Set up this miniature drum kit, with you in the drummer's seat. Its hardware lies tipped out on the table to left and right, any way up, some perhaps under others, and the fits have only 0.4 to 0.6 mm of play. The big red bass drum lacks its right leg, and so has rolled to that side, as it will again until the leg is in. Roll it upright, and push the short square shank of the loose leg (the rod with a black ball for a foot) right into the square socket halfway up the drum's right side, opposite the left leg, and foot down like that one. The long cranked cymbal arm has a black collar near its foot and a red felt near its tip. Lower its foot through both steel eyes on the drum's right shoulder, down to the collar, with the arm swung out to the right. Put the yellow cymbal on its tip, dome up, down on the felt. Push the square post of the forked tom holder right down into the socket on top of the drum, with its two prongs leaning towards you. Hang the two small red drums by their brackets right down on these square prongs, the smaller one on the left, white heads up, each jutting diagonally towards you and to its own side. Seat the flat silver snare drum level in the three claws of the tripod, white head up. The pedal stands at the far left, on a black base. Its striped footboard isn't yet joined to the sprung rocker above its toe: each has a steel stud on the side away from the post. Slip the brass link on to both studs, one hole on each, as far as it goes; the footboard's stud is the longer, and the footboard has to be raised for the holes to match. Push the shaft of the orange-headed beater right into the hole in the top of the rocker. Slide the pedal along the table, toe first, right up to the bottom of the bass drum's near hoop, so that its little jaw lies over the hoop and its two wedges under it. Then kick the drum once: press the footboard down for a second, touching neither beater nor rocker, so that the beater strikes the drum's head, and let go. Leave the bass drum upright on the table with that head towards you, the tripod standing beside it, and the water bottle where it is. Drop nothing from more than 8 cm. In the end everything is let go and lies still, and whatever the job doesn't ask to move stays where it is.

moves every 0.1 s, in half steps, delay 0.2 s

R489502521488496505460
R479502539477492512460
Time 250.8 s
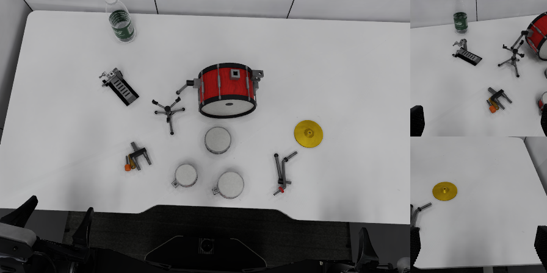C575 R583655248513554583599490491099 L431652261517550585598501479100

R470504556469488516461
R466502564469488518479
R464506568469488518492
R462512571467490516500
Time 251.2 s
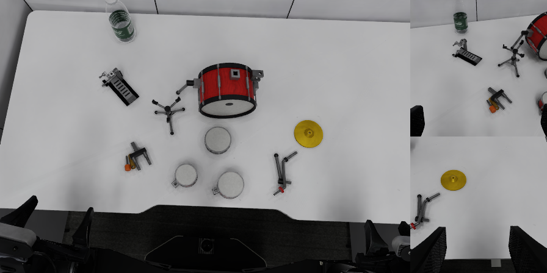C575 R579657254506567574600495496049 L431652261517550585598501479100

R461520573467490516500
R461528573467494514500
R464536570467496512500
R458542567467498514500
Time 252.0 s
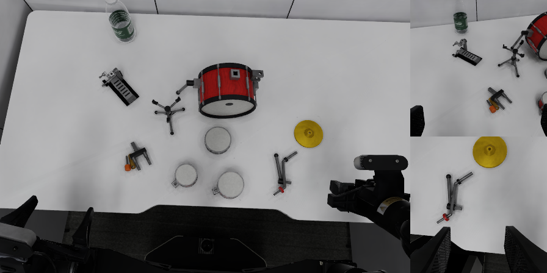C575 R567668273488590542599512504045 L431652261517550585598501479100

R469546540478502507500
R464554538474502508500
R468550536478502507500
R468558532476502506500
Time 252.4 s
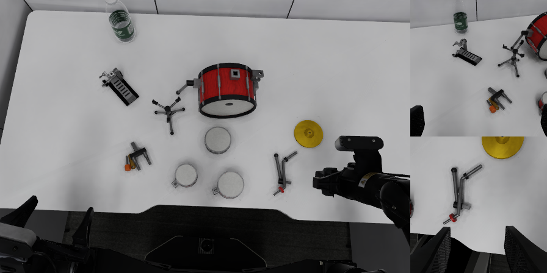C575 R562676278484595527599516502045 L431652261517550585598501479100

R468562528476504504500
R468562526478504503500
R479542519486504503500
R483534515488504503500
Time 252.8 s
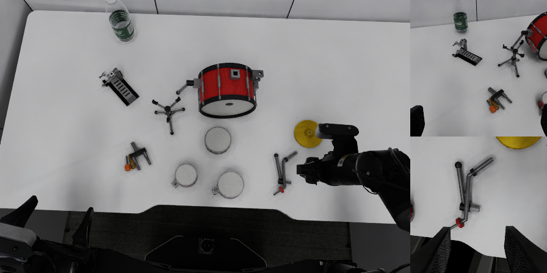C575 R557686282482598512598518499045 L431652261517550585598501479100

R485532513490502503500
R485534511490502503500
R485532511490502501500
R487526511492502501500
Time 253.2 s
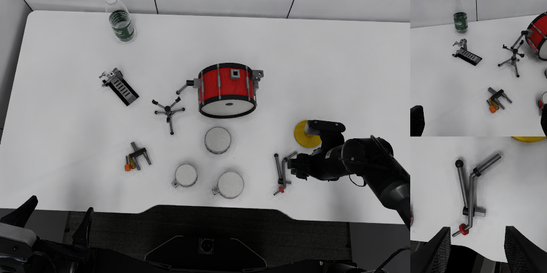C575 R554692284481598504598519495045 L431652261517550585598501479100

R491520511494502500500
R491518509
R491518509496502500500
R491518509494502500500
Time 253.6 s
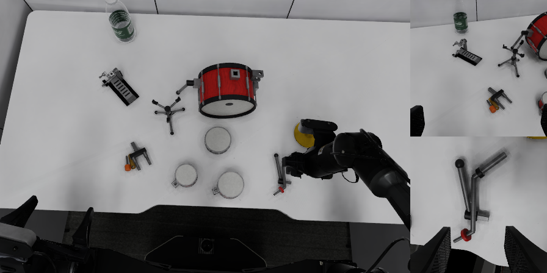C575 R553697284481598499598519495045 L431652261517550585598501479100

R493516508
R494510506
R496506504
R498504504
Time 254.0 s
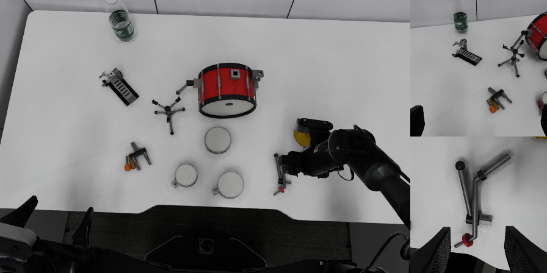C575 R552699285481598496598519494045 L431652261517550585598501479100

R498504504
R498504504
R498504504
R498502504
hold
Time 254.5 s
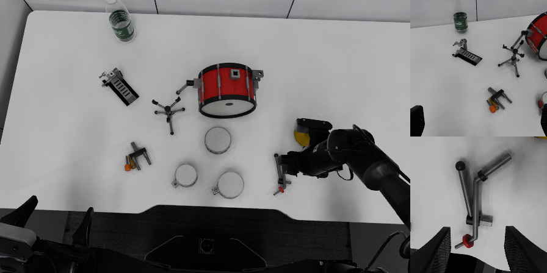C575 R551699285481598496598519493045 L431652261517550585598501479100

hold
hold
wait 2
R498516498500500500477
R496534496500500500477
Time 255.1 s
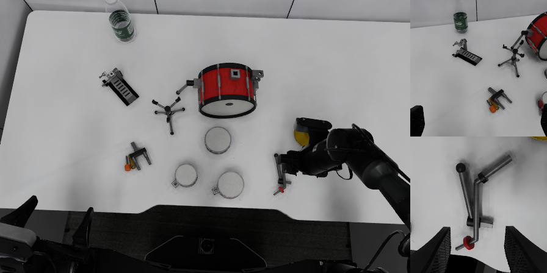C575 R551700285481598496598519493045 L431652261517550585598501479100

R495546492498502500489
R495548490
R497534490
R497528492
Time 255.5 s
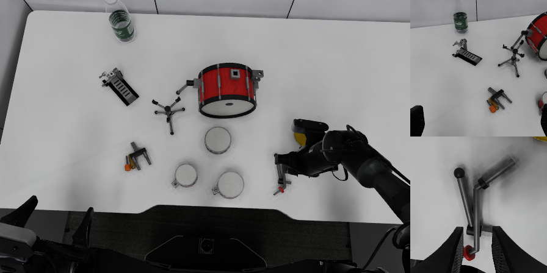C575 R550704286481598497598519491023 L431652261517550585598501479100

R497526490
R497526490
R497522490
R499520490
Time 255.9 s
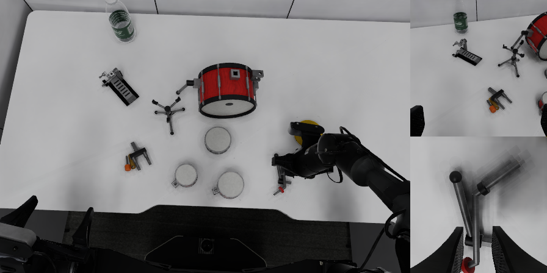C575 R550709286480598497598519491023 L431652261517550585598501479100

R499520490
R499522490
R499518490
R501512490
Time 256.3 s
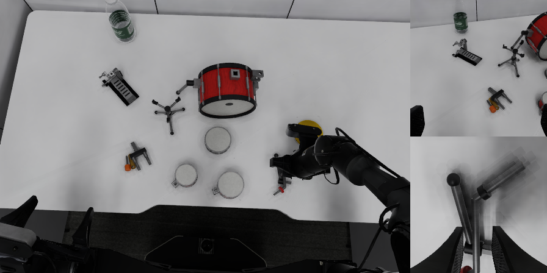C575 R549712286480598497598519491023 L431652261517550585598501479100

R501506490
R501504490
R503504490
R503504490
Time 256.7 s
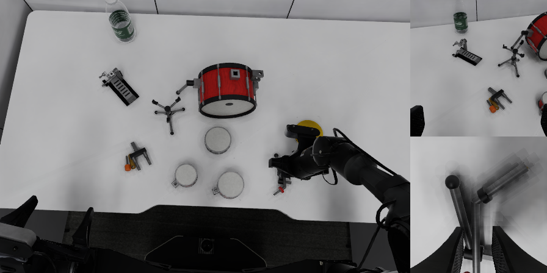C575 R549713286480598497598519491023 L431652261517550585598501479100

R501502492
R502502496
hold
hold
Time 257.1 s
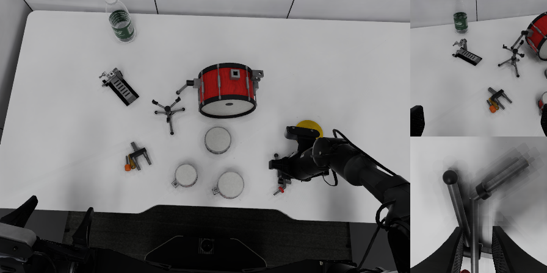C575 R549713285481598496598519491023 L431652261517550585598501479100

R500500500500500500477
R500500500500500500477
R500500500500500500491
R500500500500500500494
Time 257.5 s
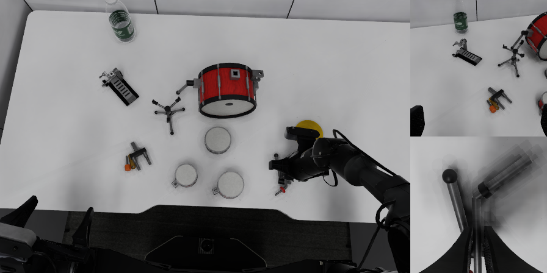C575 R549714284481598496598519492008 L431652261517550585598501479100

R500500500500500500494
R500500500500500500494
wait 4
R508480497502500504494
R516460495502498506494
R529448490507496514494
R541444483511496519494
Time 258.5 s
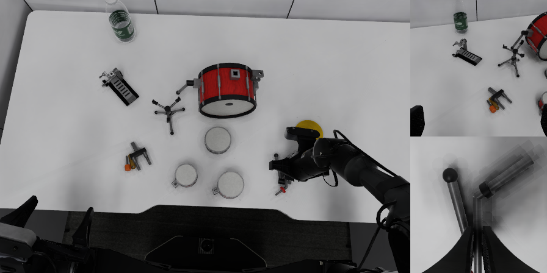C575 R549713284480598497598520492006 L431652261517550585598501479100

R549458481514494523494
R553468485518494525494
R556488492520496523494
R556502500519498521494
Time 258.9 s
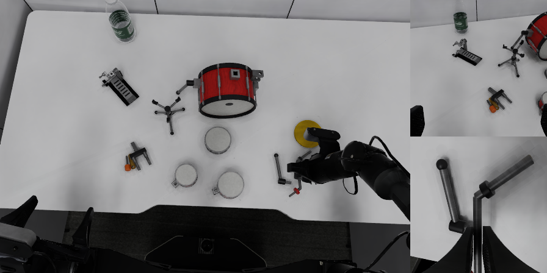C575 R557706283470595503595530495006 L431652261517550585598501479100

R536504504513498515494
R531512508513498509494
R528520506508500507494
R530522506508502505494
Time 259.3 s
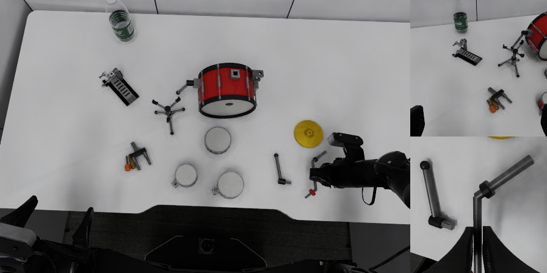C575 R565706283460591511592540498006 L431652261517550585598501479100

R520514505506502504494
R512514503
R508516501
R508518501502500502494
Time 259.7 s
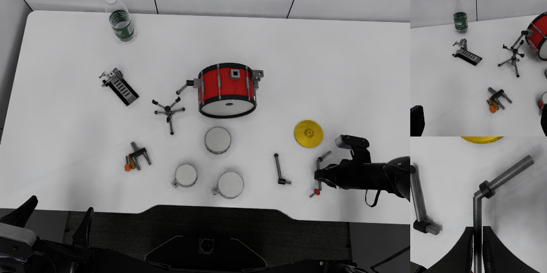C575 R569709283458590515590543499006 L431652261517550585598501479100

R508516501
R504516502
R502516502
R502516502
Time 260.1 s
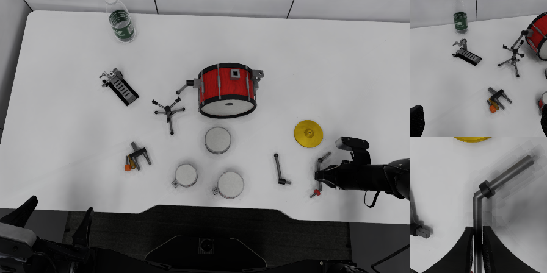C575 R570712283457589515590543499006 L431652261517550585598501479100

R502510502
R502504500
hold
hold
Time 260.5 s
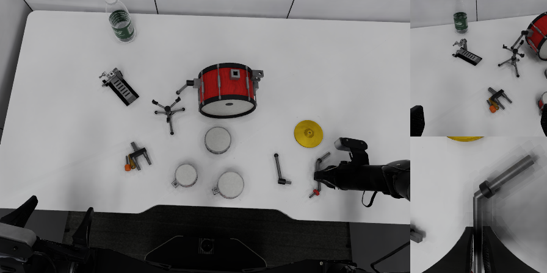C575 R571714283457589516590543500006 L431652261517550585598501479100

hold
hold
R500500500500502502516
R498500500500500502516
R498500500500500502511
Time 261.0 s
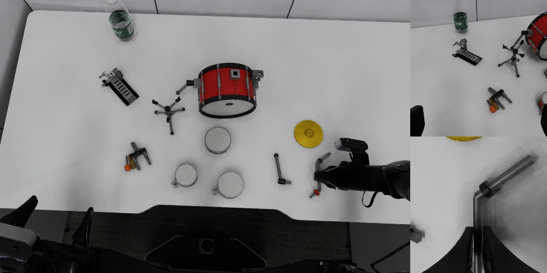C575 R571714283457589516590543499008 L431652261517550585598501479100

hold
hold
hold
R508478493500498500500 L507478518495510508460
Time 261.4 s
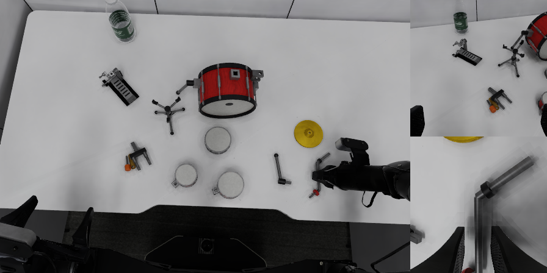C575 R571714284457589516590543499021 L431652261517550585598501479100

R515458489500494498500 L512454533489520519460
R511452487502486496500 L519438551488528525461
R503454488504476494500 L524434561488532525480
R500470494504480494500 L521454545493524516493
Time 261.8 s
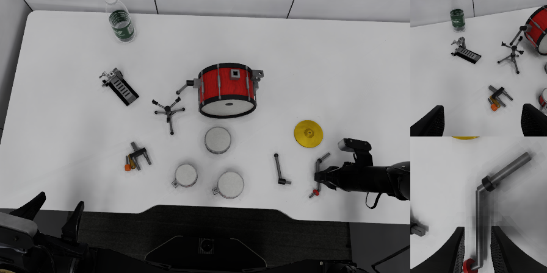C575 R572711282457589515590544500021 L432649264519556581596506474059

R492478495506474494524 L523460551493524514500
R486482493507466492524 L528462560491526517500
R486484495507470492512 L525466552493524512500
R486484495509466491500 L528470558495524512500
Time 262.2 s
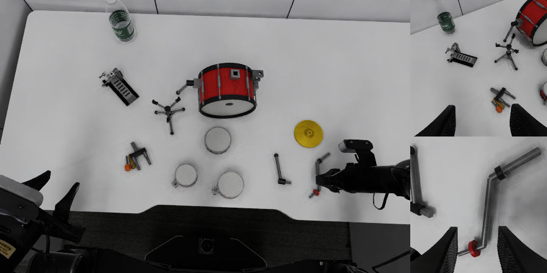C575 R571707280457590511590542511038 L435642272523564574590515460045

R484482493509464491500 L532472566495526514500
R486484495510466493500 L532476560495524512500
R488484493509466491500 L536482564495524510500
R488484493509464491500 L537486572495526512500
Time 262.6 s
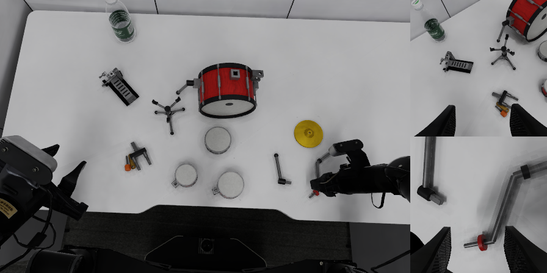C575 R569706278459591507588538528045 L439638282526570566582520446045

R488484495509466491500 L534490568495524512500
R490484493507466492500 L541496570495526512500
R490484493509466491500 L545502571495526510500
R490484495509466491500 L545504571495526510500
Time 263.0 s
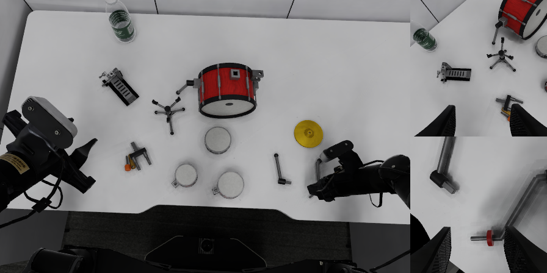C575 R566705276461592502583534544045 L443637292528576559572524435045

R492486495509466491500 L547512571497526510500
R492486493507466492500 L551518571495528510500
R492486493507466492500 L553518569497528508500
R494488494507466492500 L554524567497526508500
